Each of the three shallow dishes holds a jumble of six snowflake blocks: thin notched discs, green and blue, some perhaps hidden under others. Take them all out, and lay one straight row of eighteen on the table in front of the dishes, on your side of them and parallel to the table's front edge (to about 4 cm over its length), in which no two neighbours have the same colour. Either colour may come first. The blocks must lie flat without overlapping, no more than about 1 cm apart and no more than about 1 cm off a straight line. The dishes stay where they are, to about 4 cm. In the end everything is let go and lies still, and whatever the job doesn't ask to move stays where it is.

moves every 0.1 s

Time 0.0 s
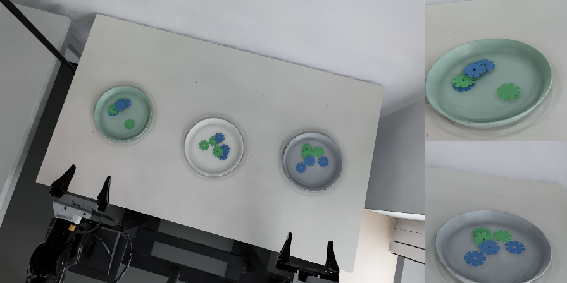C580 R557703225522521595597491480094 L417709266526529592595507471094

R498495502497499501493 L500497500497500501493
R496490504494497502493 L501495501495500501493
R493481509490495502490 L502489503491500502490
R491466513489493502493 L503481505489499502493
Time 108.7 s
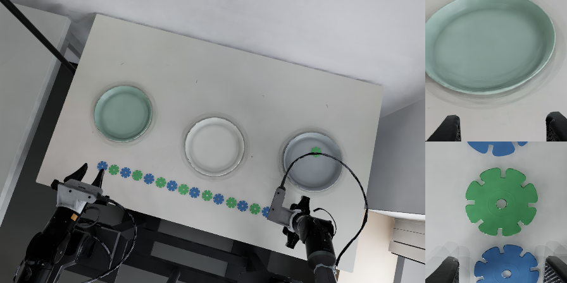C580 R555743232500600499536501593043 L418712268523550583595507470043

R504469510501516500500
R508472518501524500500
R511477524501529500500
R516484534500534500500
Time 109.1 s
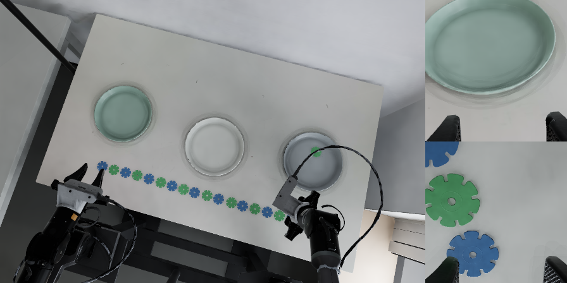C580 R556736237499600500555500583043 L418712268523550583595507470043

R520490540500536500500
R525492547500539500500
R528492552500541499500
R529490555500542499500
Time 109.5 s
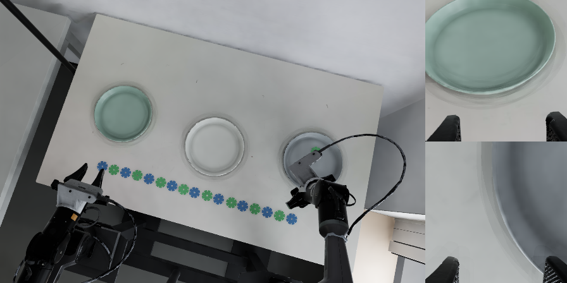C580 R563735255498600499588502548043 L418712268523550583595507470043

R530489555501541499500
R529488551501540499500
R528486548502539499500
R524485540502536498500
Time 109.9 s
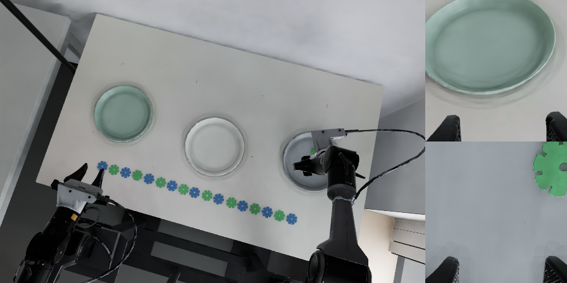C580 R570736272497600498600503505043 L418712268523550583595507470043

R522483534502533498500
R518482526503528498500
R516481519503524497500
R513481511503515497500
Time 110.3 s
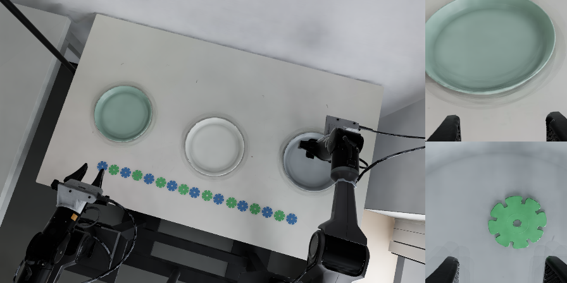C580 R573737280496600497597503477043 L418712268523550583595507470043

R510480506503508497500
R509480503504503497500
R509479503504501497500
R509479503504501497500
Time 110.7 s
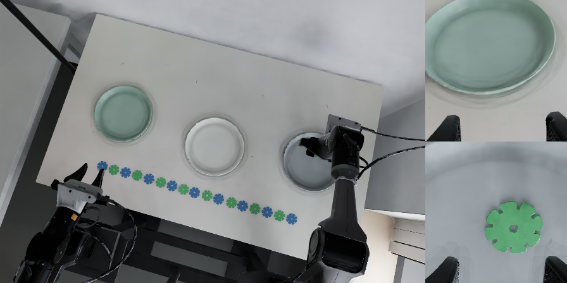C580 R574737281496600496596503471043 L418712268523550583595507470043

R509479503504500497500
R507482502504500497500
R505486502503500497500
R502491501
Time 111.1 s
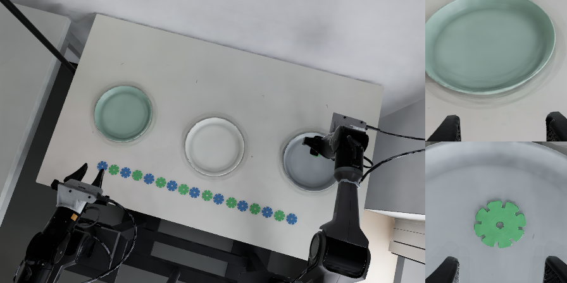C580 R576733282499600499596501471043 L418712268523550583595507470043

R501496501
hold
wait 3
R500509503
R500518506
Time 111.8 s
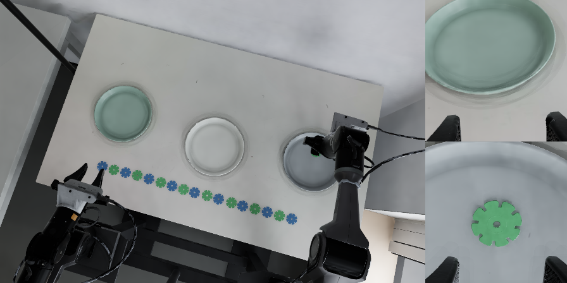C580 R576733282499600499596501470043 L418712268523550583595507470043

R501527507
R501534506
R501530504
R500524501
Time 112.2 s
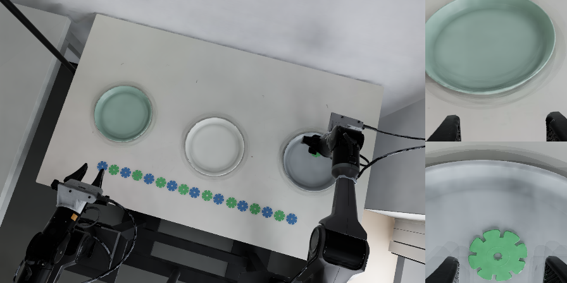C580 R576740283499600500596500470043 L418712268523550583595507470043

R499519499
R499517498
R499516498498500501500
R498515497
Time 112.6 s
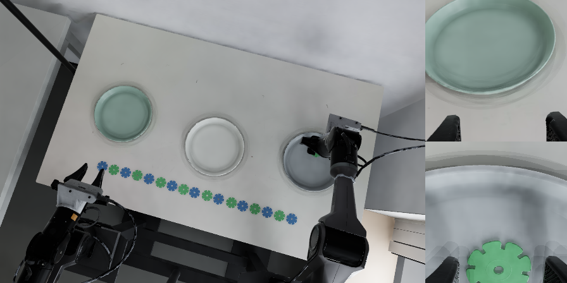C580 R576743283499600499595500470043 L418712268523550583595507470043

R498513497
R498510498
R498509498
R498509498
R498509498
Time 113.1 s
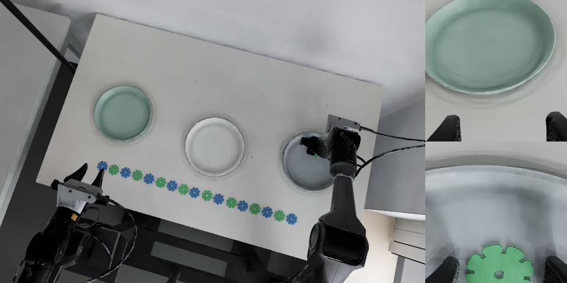C580 R576744283499600499596500470043 L418712268523550583595507470043

R499507498
R499506499499500501482
R499505499499500501482
R500504498499500500492
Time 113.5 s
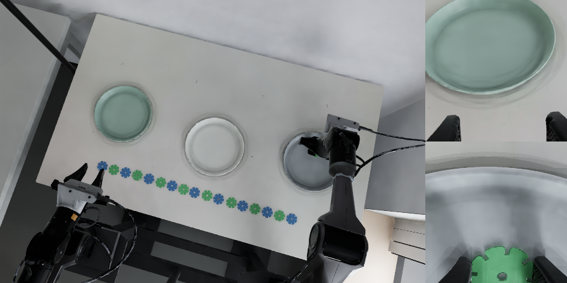C580 R576744283499600499596501471032 L418712268523550583595507470043

R501503498499500500494
R501501499500500500494
R501499499501500500494
R501490499500500500504
R501480499
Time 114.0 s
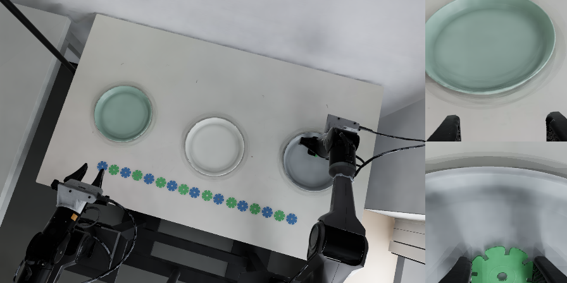C580 R576744283499600499596501471032 L418712268523550583595507470043

R501470499
R501461501
R502464503
R502472503503500499500
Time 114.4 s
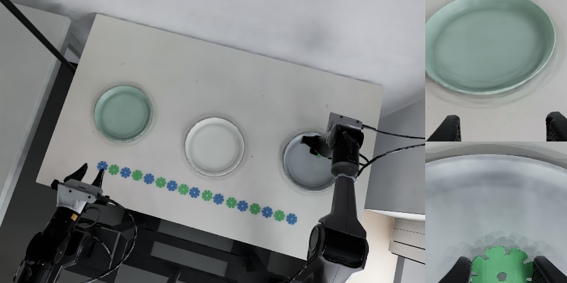C580 R576739283499600498596501470032 L418712268523550583595507470043

R501480502
R501483502
R501484502
R501484502
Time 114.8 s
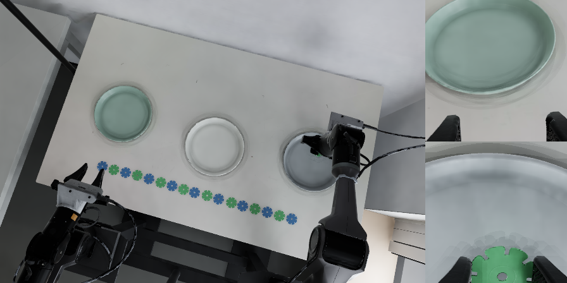C580 R576737283499600498596501470032 L418712268523550583595507470043

R501486502
R501491502
R501495501
hold
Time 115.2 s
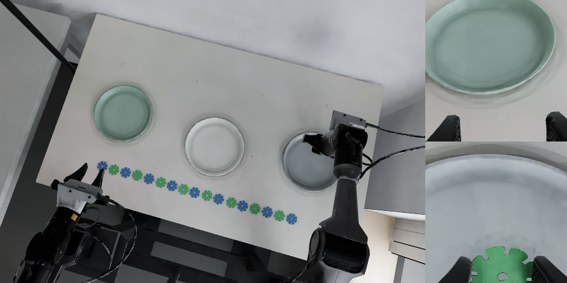C580 R576735284499600500596501470032 L418712268523550583595507470043

hold
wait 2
R498501491500493500500
R496502481500486500500
R492505461499478500500
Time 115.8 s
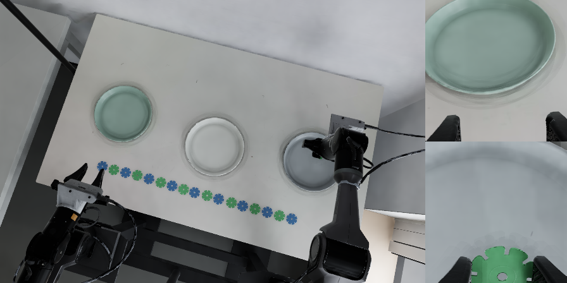C580 R575733279499600499598501480032 L418712268523550583595507470043

R489508448499472500500
R485510437500467500500
R483511432500464500500
R482512429500462500500
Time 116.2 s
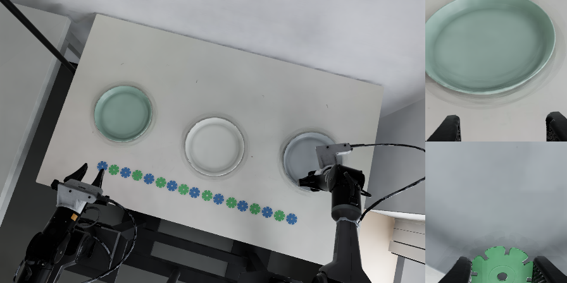C580 R572733260500600499599500512032 L418712268523550583595507470043

R481514428500461500500
R483516436499462500500
R485518444499464501500
R488526459498470501500
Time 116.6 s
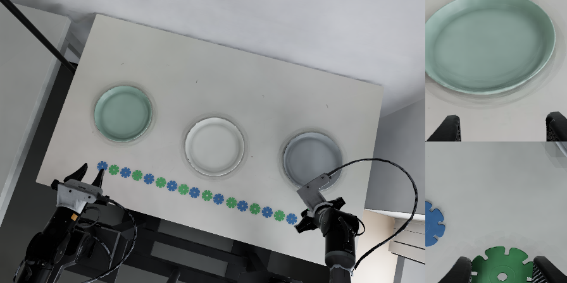C580 R567734238502600501585498553032 L418712268523550583595507470043

R490535470498474501500
R493536483497483502500
R495533491497491502500
R495525495497497503500
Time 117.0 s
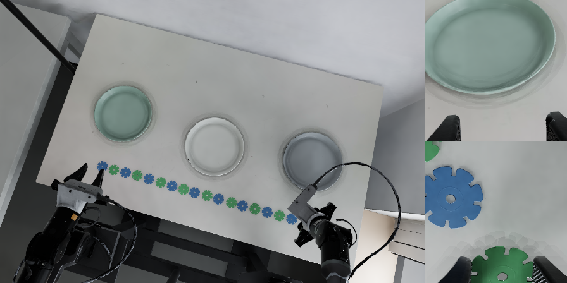C580 R566741231503600503569496572032 L418712268523550583595507470043

R495520494496500503500
R494517493495501503500
R494516492495501503500
R494516492495501504500
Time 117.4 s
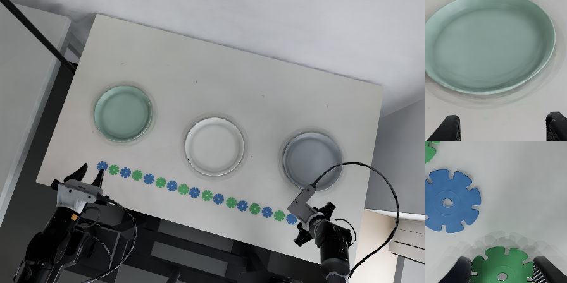C580 R566742231503600503568496573032 L418712268523550583595507470043

R494516492495501504500
R495512494496501503500
R497507496497501501500
R499504498
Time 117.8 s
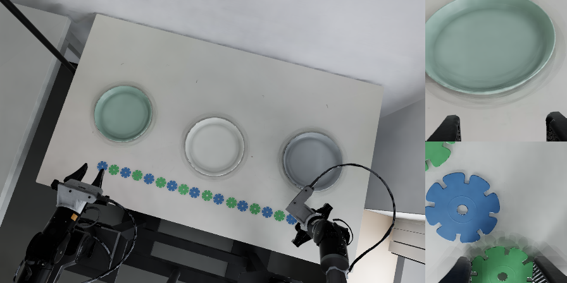C580 R565745230500600500569500572032 L418712268523550583595507470043

R499502499
hold
hold
hold
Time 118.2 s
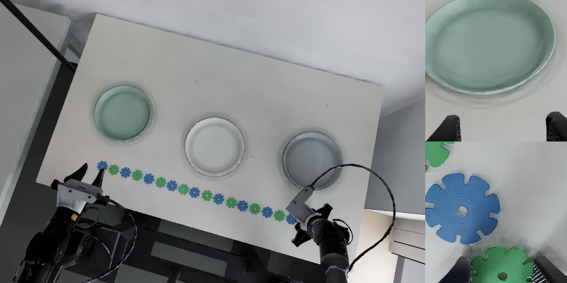C580 R565745230500600500570500571032 L418712268523550583595507470043

R500500499500500500514
R500500499500499500512
R500499500500499500506
R500498500
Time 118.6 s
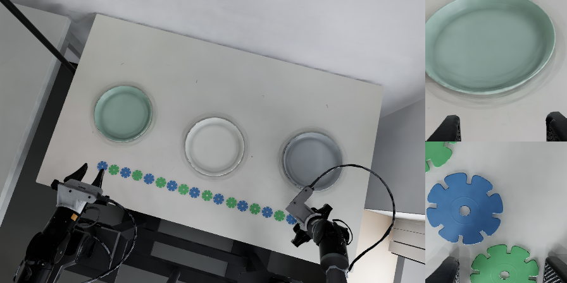C580 R565745230500600499570501571043 L418712268523550583595507470043

R500492500500501500500
R500486500500503500500
R501480501501517500500
R501476502501529500500
R502475503501536500500
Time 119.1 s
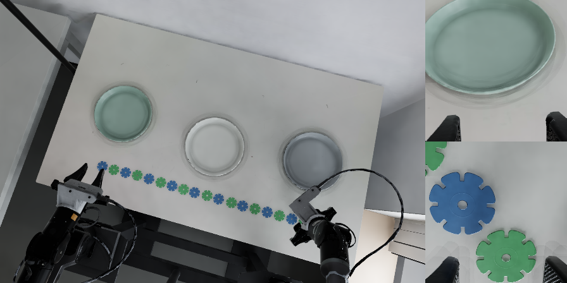C580 R564741229499600499583501556043 L418712268523550583595507470043

R502474503501537500500
R500465504516531497500
R497457506531525492500
R495455505540520491500
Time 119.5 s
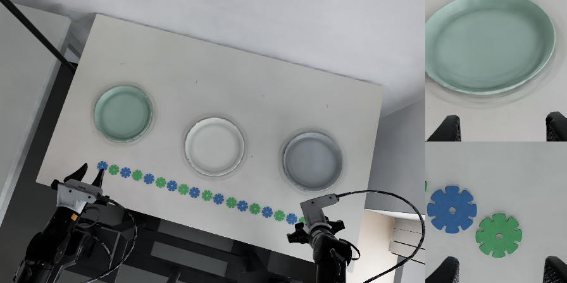C580 R563730230505598517597490523043 L418712268523550583595507470043

R495458506543518493500
R496461506542515496500
R496461507542513498500
R496463508540510499500
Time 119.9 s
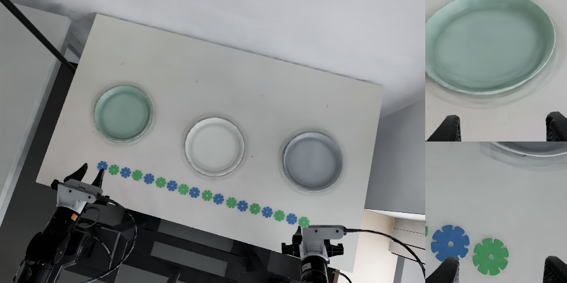C580 R560720228516582555598481500043 L418712268523550583595507470043

R495464508538509501500
R496465508536507503500
R496466508534506503500
R497468508531504502500
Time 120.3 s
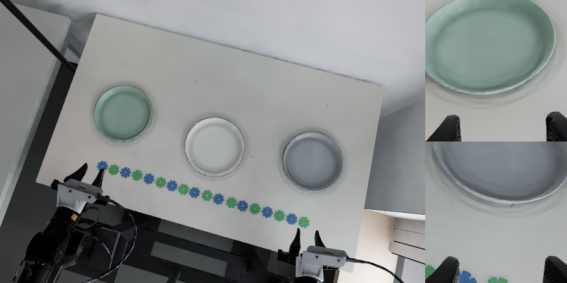C580 R558714227519561577598486486043 L418712268523550583595507470043

R497468508529503503500
R500472509521502502500
R501475509515501500500
R503477510511501499500
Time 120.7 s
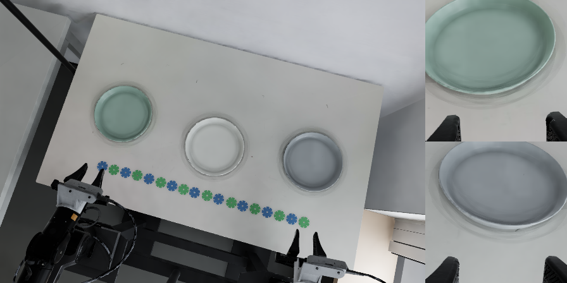C580 R557712227519551584598492483043 L418712268523550583595507470043

R503479509510501499500
R503479509509501499500
R503479509509501499500
R503481509508501499500
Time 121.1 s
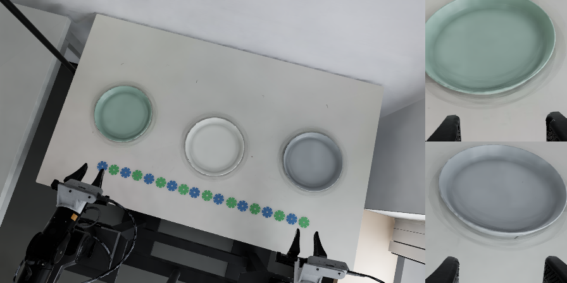C580 R557710228519548586598492482043 L418712268523550583595507470043

R503484507506500499500
R502488505504500499500
R501493503
R501497501
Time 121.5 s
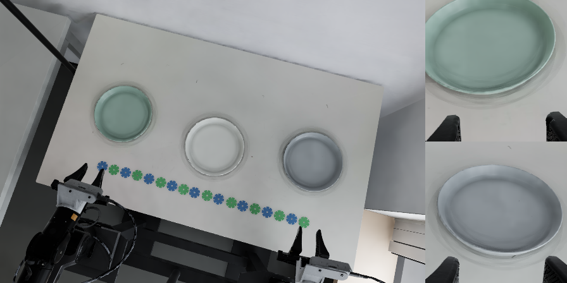C580 R558707229520544588598493482043 L418712268523550583595507470043

hold
hold
hold
hold
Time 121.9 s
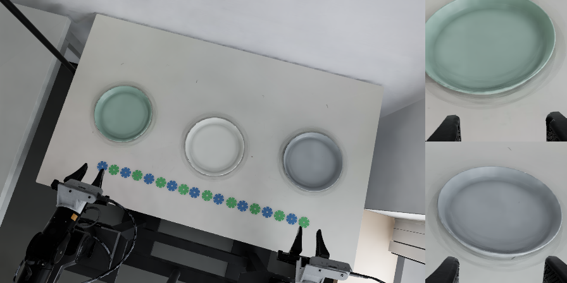C580 R558706230520544588598492482043 L418712268523550583595507470043

hold
hold
hold
hold
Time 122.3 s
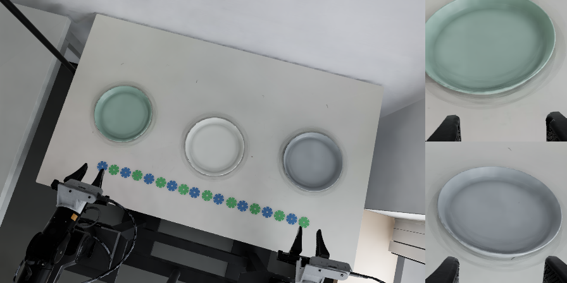C580 R558706230520543588598492482043 L418712268523550583595507470043

hold
hold
hold
hold
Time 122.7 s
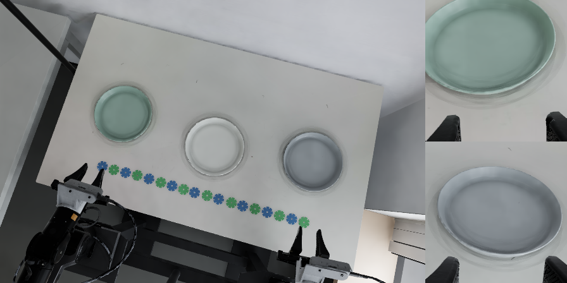C580 R558706230520543588598492482043 L418712268523550583595507470043

hold
hold
hold
hold
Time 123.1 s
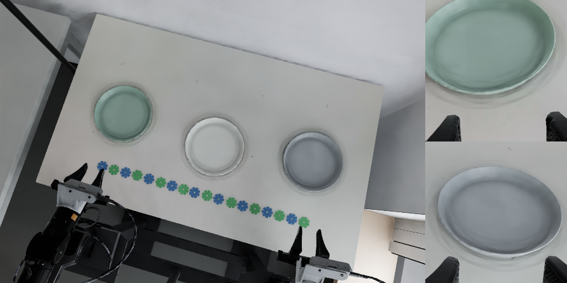C580 R558706230520543588598492482043 L418712268523550583595507470043

done
